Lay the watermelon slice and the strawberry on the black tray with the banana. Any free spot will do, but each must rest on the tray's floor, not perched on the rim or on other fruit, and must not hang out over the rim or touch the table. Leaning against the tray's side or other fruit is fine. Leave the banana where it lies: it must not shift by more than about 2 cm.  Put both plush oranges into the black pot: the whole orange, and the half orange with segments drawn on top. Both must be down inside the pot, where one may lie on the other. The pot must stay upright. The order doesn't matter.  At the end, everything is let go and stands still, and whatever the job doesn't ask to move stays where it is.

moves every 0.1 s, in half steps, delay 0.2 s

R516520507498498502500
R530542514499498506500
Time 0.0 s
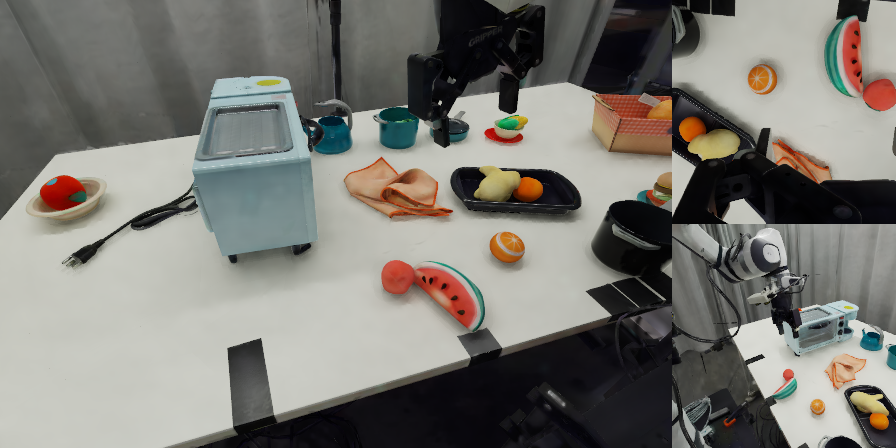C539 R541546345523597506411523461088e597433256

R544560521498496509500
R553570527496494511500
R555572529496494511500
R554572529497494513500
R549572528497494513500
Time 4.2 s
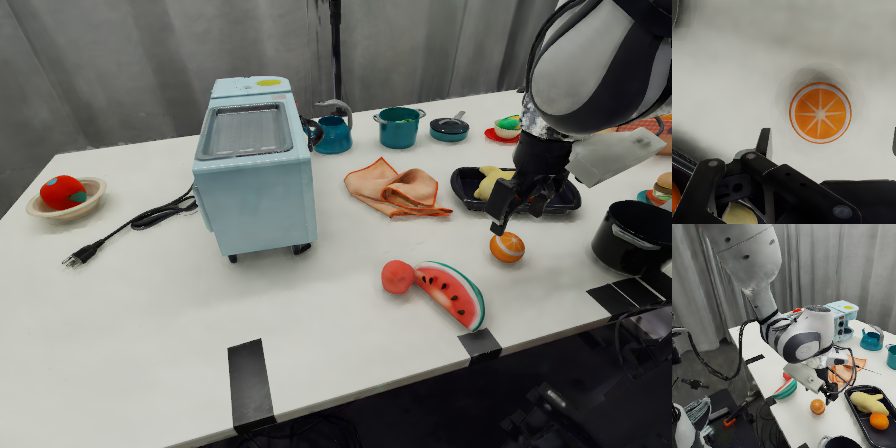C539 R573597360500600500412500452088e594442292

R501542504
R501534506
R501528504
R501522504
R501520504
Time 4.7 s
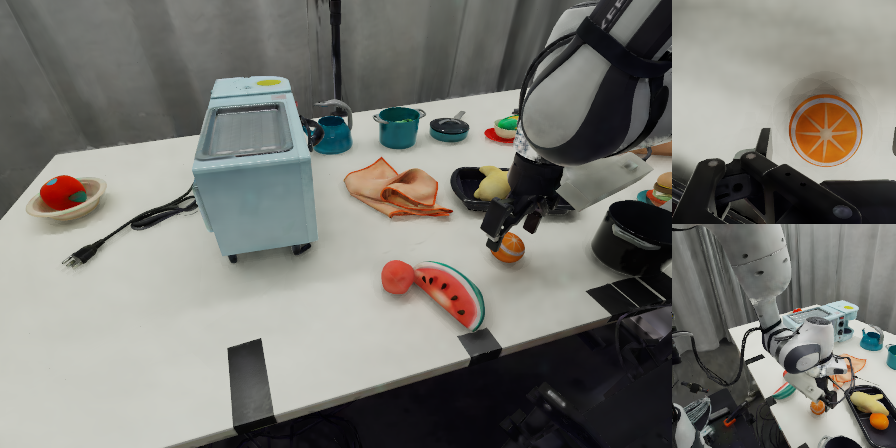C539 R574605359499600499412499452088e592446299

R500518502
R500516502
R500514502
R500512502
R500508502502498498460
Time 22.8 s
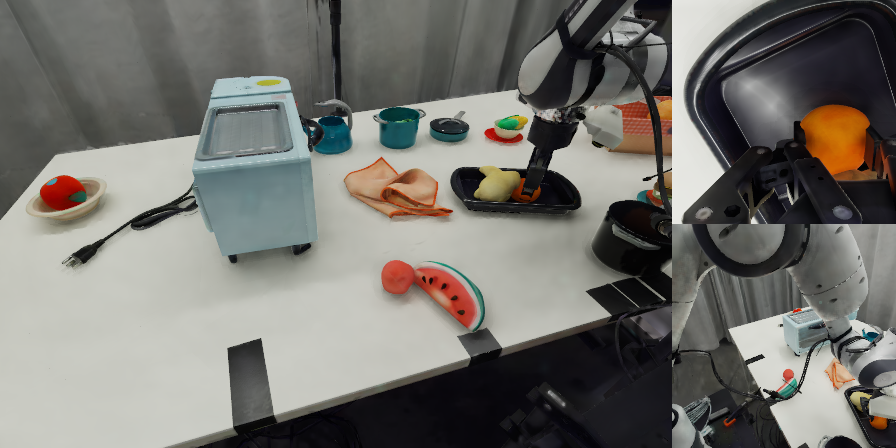C539 R602609404500600500448500415043e602463319

R504384481496512501490
R506378472496516501490
R512384452494518501490
R515392439494518499490
R524404423494520499490
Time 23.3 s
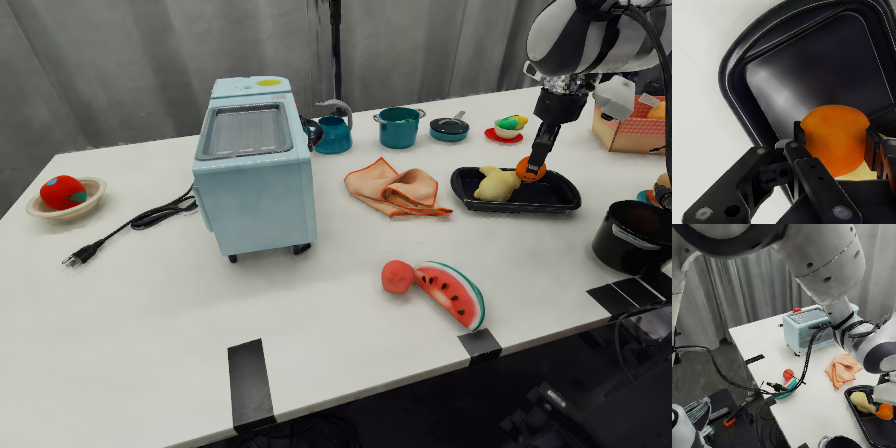C539 R602596406500600502444502417043e603456314

R530416412494520499490
R535430400494520501490
R538442393496520501490
R539454387496520501490
R539464387496520501490
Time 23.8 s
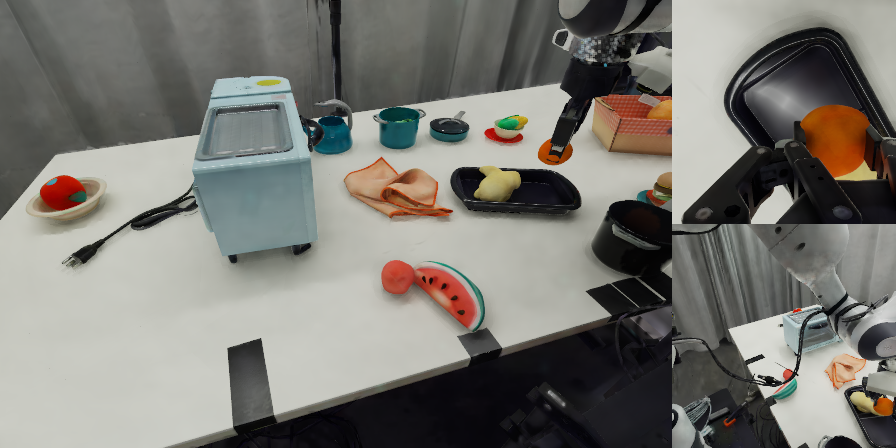C539 R607583397500600502435501424043e604447302

R537472389498520502490
R536478394500520502490
R537482398502520502490
R535486400502520502490
R524484423502516502490
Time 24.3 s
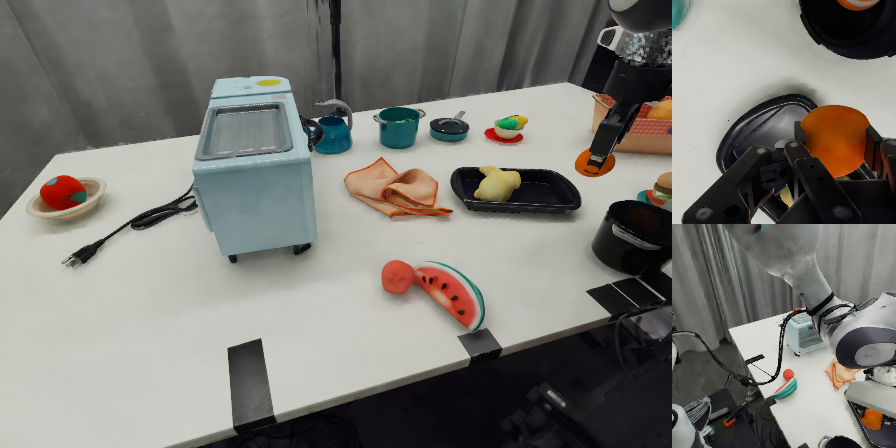C539 R615581381501600499427500432043e605441292

R520484430502514502490
R517486439502512502490
R518486443502512502490
R516486451502510502490
R513490458502510502490
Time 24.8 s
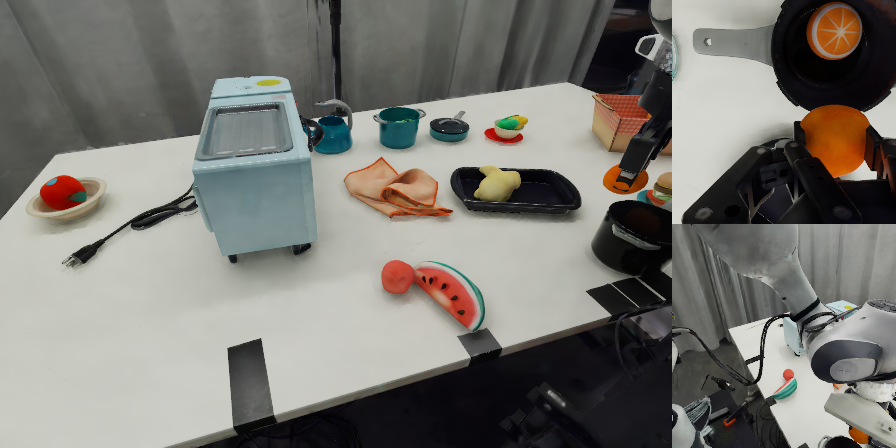C539 R620582369501600499421500439043e606438284

R509494465502508502490
R508498470502508502490
R507498474502506502490
R507498476502506502490
R507498476502506502490
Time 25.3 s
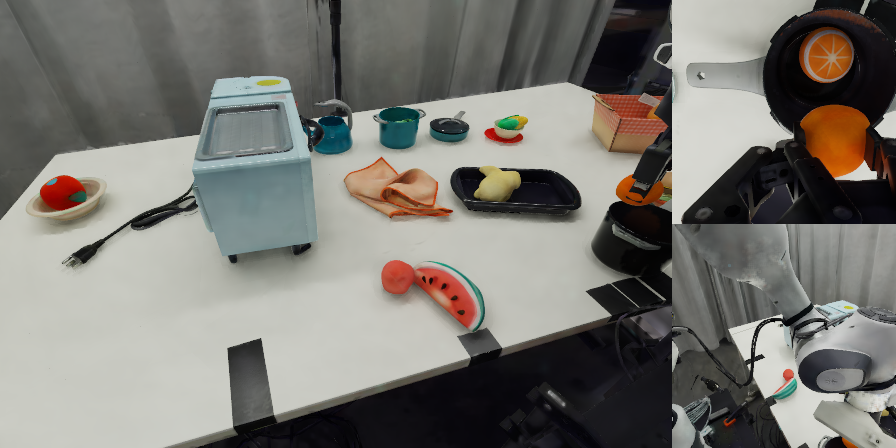C539 R622584364501600499419500442043e607437282

R507500476500508502490
R506496480500506502490
R503492485
R502490489
R500490492
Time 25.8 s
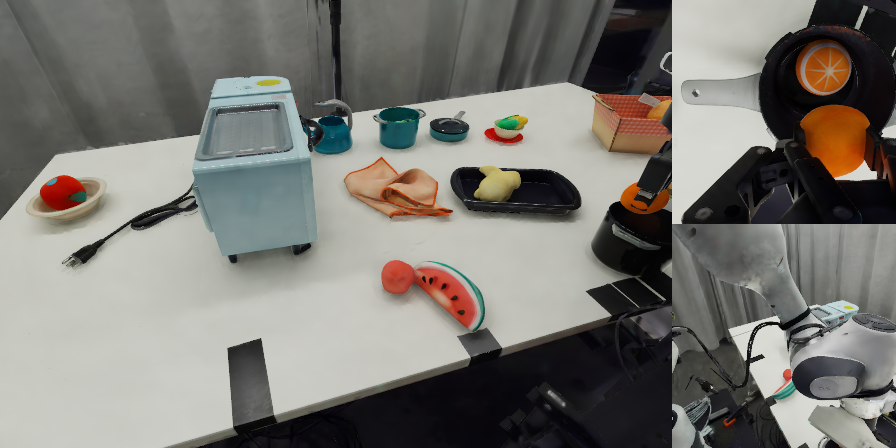C539 R623586361501600499418500443043e607437282

R500490492
R500490492
R500490492
R497490495
R495490497
R493494497
R494498499
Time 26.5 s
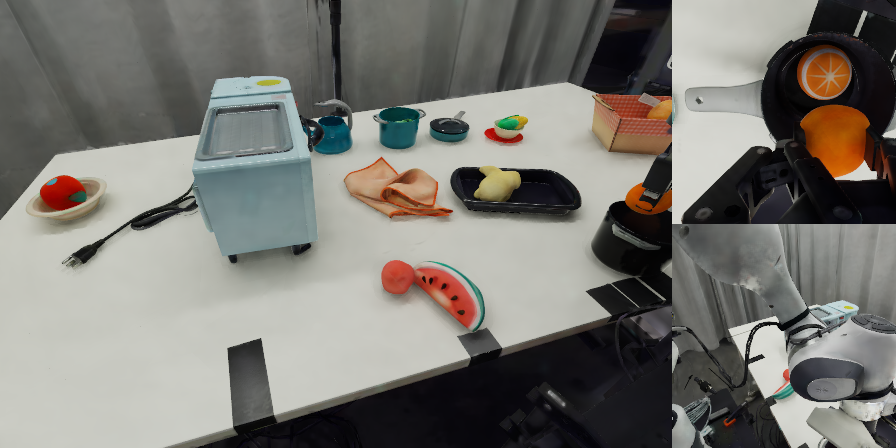C539 R624585360500600500417500445043e607437281

hold
hold
hold
hold
hold
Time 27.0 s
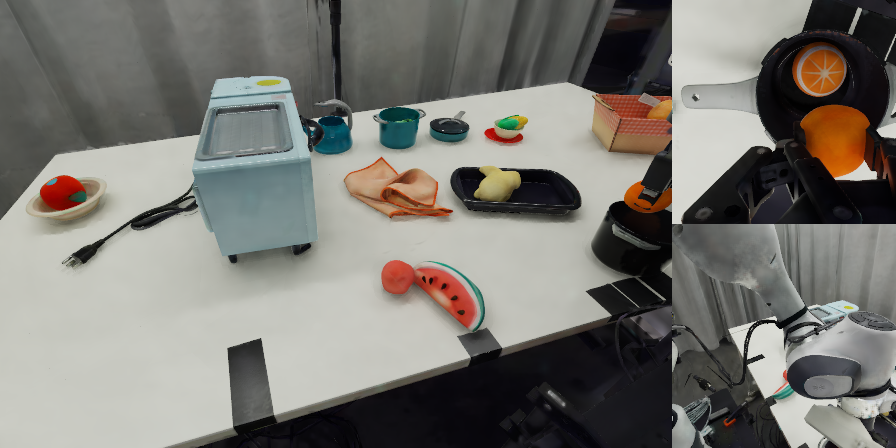C539 R623584360500600500416500445043e607437280

R502526500
R504546499
R504550501
R505558503
R506556507
R504552509
R502544510
R501538512
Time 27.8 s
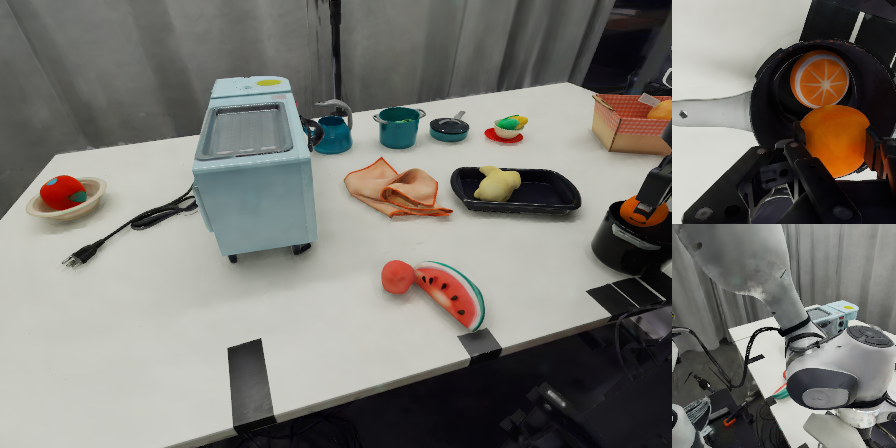C539 R624591359500600499416499446043e607438285

R499534513
R499530515
R497528515
R498526517
R498524517
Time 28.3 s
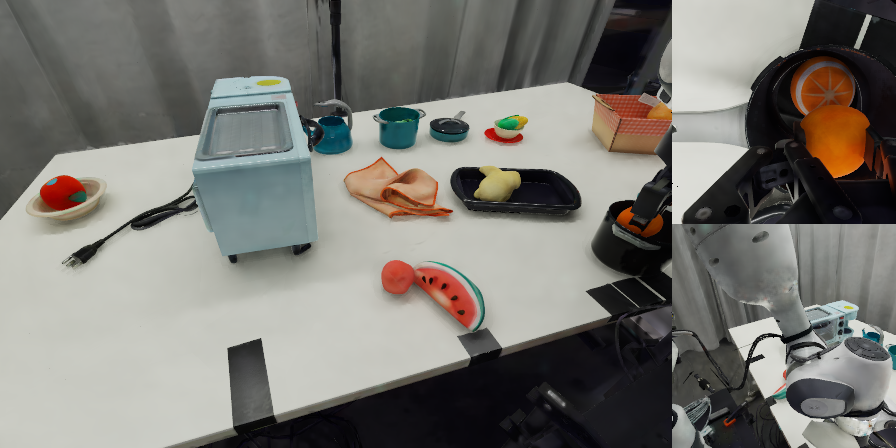C539 R624596358500600499416499446043e607440290

R500524516
R500520516502496500519
R500516516502496500519
R500514516502496500519
R499512515502496500512
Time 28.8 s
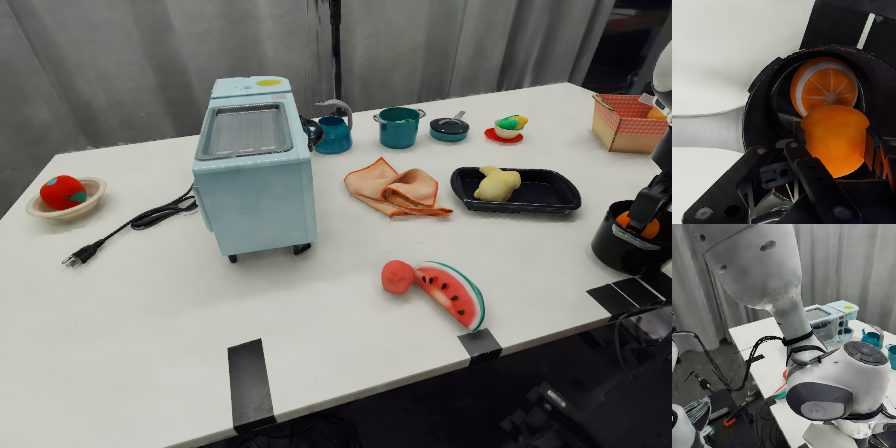C539 R624598358500600499416499446046e607441292

R499512515
R499512513
R500510508
R503506505
R504502501
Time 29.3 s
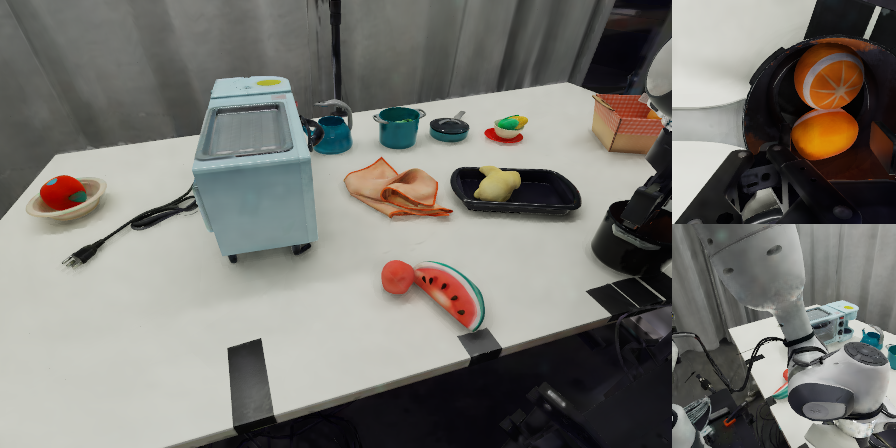C539 R623599360500600500417500445062e607442294

R504498499
R502496498
R498496498
R498496498
R498496498
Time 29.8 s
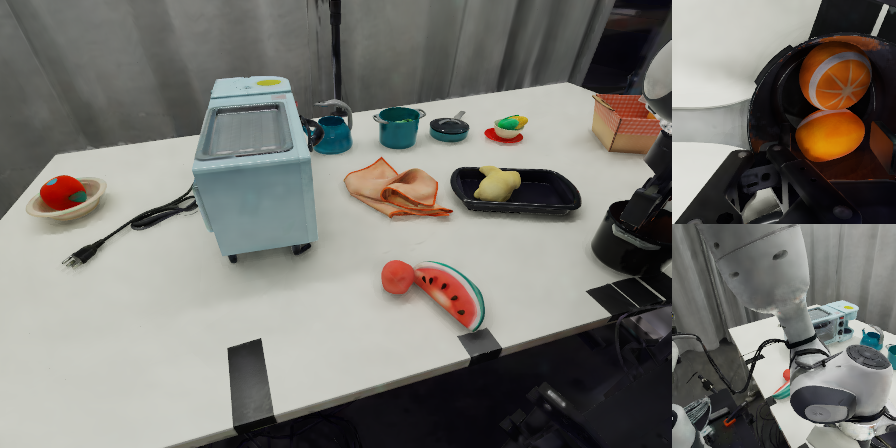C539 R624600360500600500417500445062e608443295

R498496498
R500496498
R500496498
R500496498
R500496498
R500496498
R500496498
R500496498
R499498496
R499498496
R499500494
R499500496
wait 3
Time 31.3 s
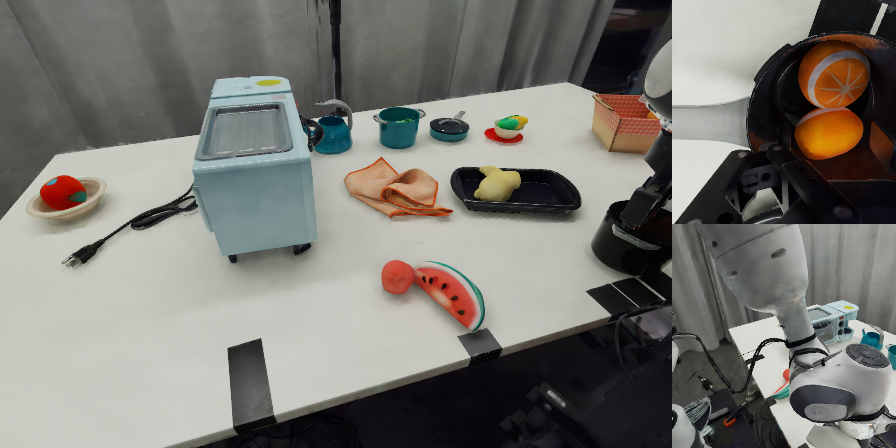C539 R624600360500600500417500445062e608442294

hold
R500472498
R500442498
R491418496
R486402491
R466406483498502498527
R447418475498502498527
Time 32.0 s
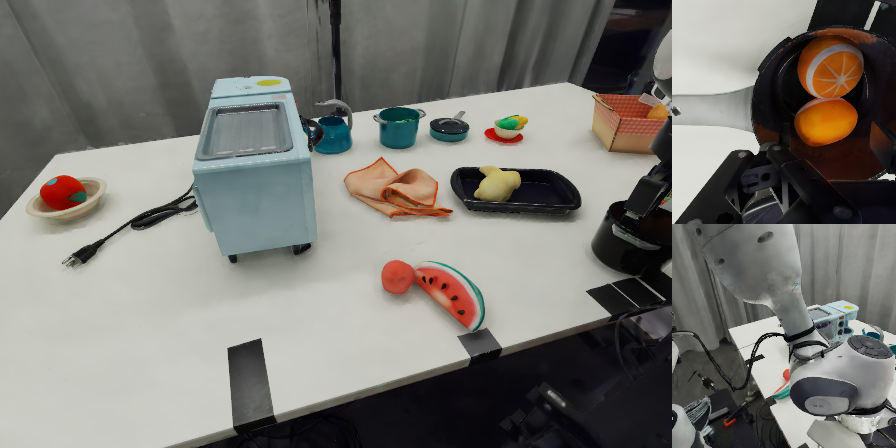C539 R623593361499600501417500444062e607440289

R429442466498502498523
R418462463497502497514
R412480462497502497505
R410492464
R413502466
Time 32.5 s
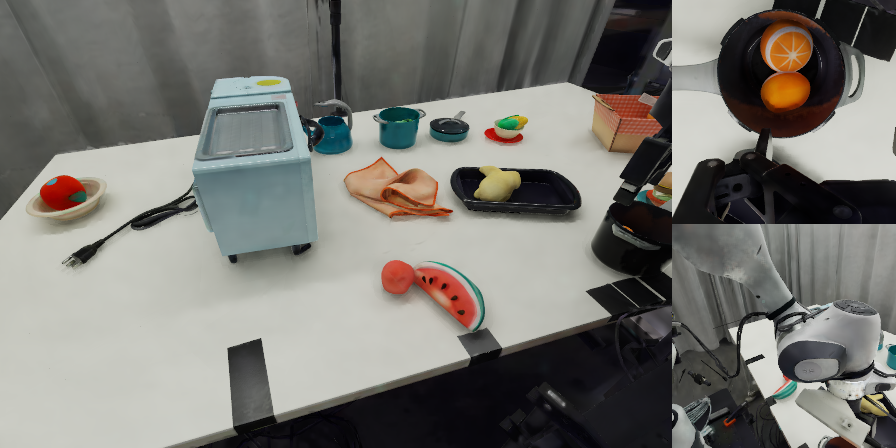C539 R612581358498600501417499445088e605435274

R413508468
R414510472
R414512474
R413512478
R411514478
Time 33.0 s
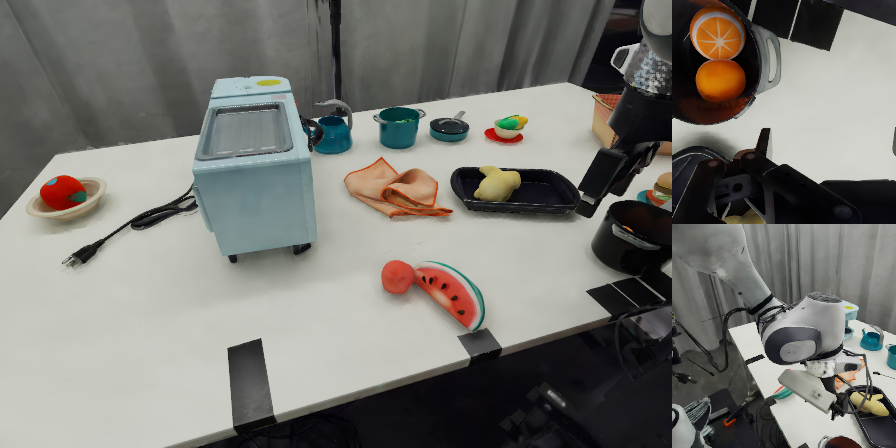C539 R595581351499600499417498445088e602434269

R410514481503504497500
R408516481504506499500
R406516482
R406518482
R404522482
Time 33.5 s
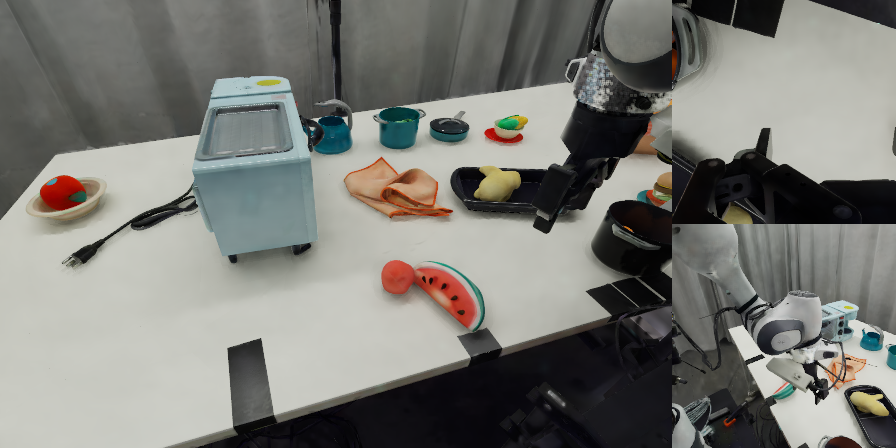C539 R578583346500600499417499445088e598434269

R402524483
R400528483
R400530485
R425526494
R430528499
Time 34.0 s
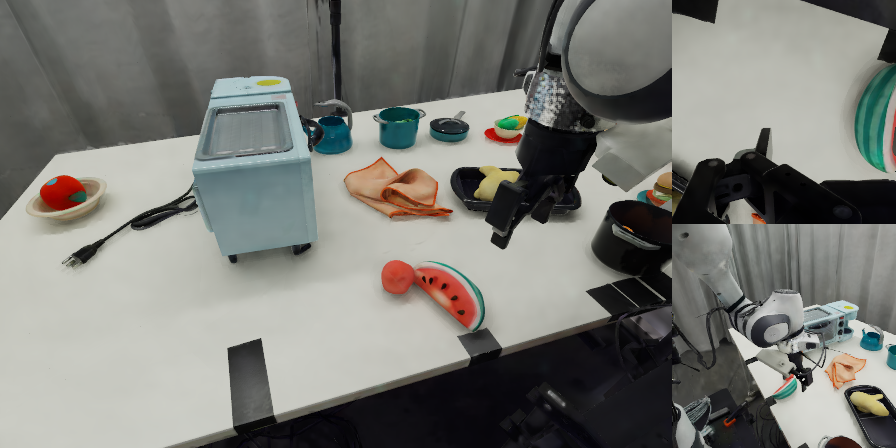C539 R562585341500600500416500446088e595435269

R437528502
R437528504
R446526504
R452528504
R461530507
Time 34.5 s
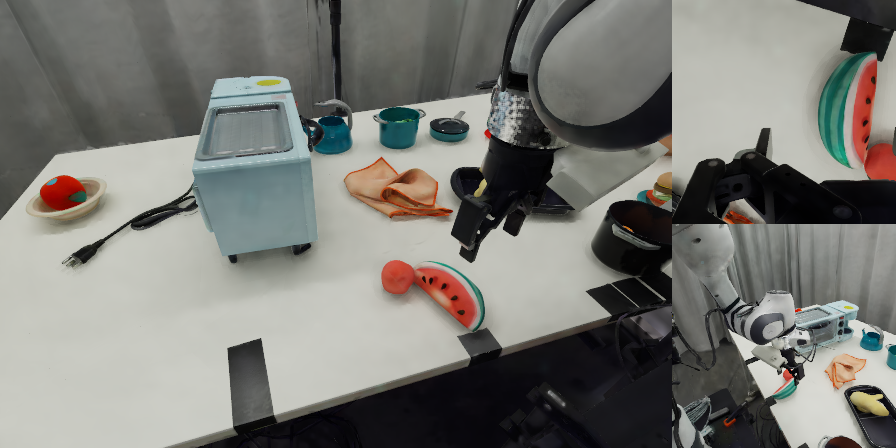C539 R552587338500600500416500446088e592435272

R465532508
R465532508
R467532507
R467530507500502500500
R467530507
